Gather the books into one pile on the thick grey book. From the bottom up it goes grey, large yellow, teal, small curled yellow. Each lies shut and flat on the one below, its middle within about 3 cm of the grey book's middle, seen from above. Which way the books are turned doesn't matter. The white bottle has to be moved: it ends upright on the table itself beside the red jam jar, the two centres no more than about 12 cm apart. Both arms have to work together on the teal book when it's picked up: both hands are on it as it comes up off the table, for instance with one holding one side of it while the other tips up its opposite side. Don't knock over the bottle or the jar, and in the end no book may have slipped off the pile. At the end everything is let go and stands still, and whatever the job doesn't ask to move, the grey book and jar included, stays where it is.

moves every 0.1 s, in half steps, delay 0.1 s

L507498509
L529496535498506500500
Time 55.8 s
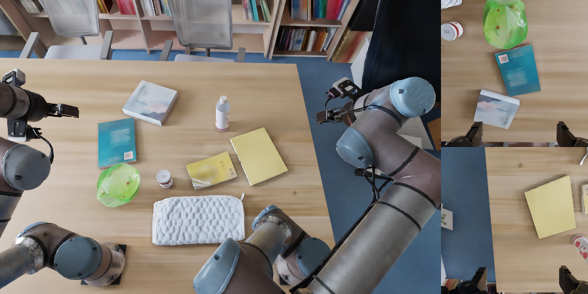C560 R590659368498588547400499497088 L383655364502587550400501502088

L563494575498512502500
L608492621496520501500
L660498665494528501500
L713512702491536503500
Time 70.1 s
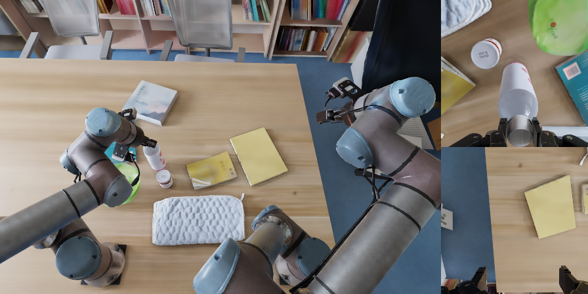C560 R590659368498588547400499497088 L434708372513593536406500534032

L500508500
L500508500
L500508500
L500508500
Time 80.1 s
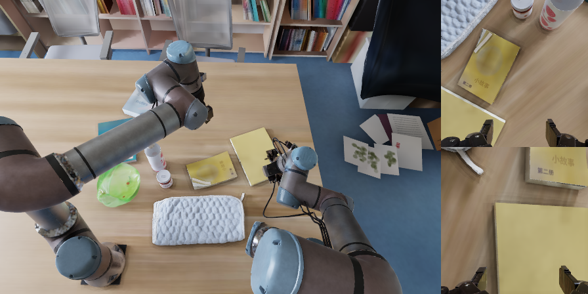C560 R558746365487594532466466588088 L487699397515599501428510569066

L689608575468544495500
L695628573466546495500
L688646564467544493500
L676656554467542491500
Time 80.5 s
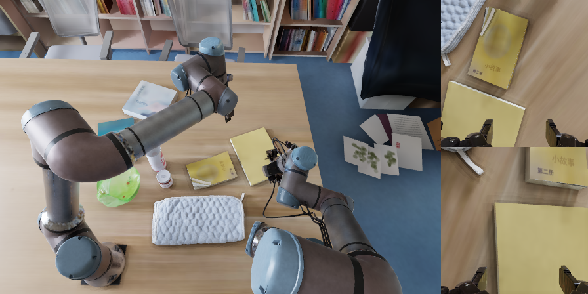C560 R558746365487594532466466588088 L509710406515598486442520579066

L657660543469540489500
L637656532471536489500
L614646522475530490500
L593628515477526490500
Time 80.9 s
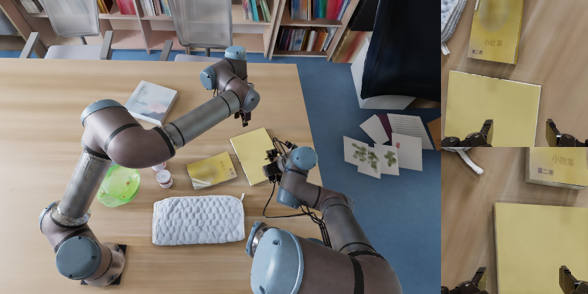C560 R558746365487594532466466588088 L528728412515594471457533584066

L572606507483520493500
L550578504487514494500
L530552501492508497500
L518530501494506497500
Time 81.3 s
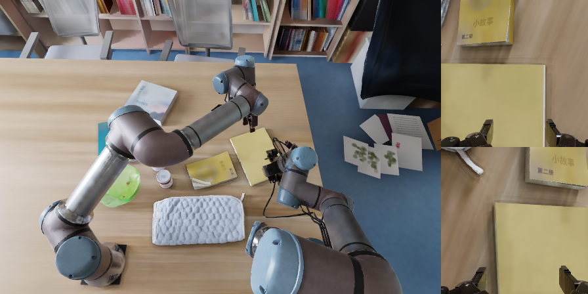C560 R558746365487594532466466588088 L538742414515591462466541585066

L508516499
L504508499
L502504500
hold
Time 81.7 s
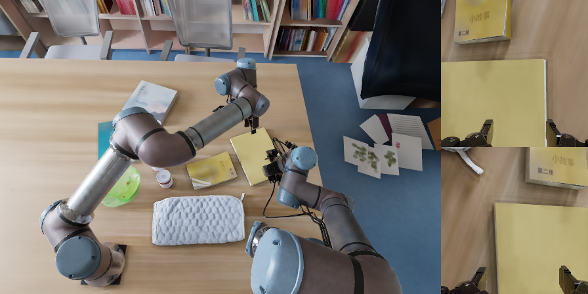C560 R558746365487594532466466588088 L539744414515591460467543584066

hold
hold
hold
hold
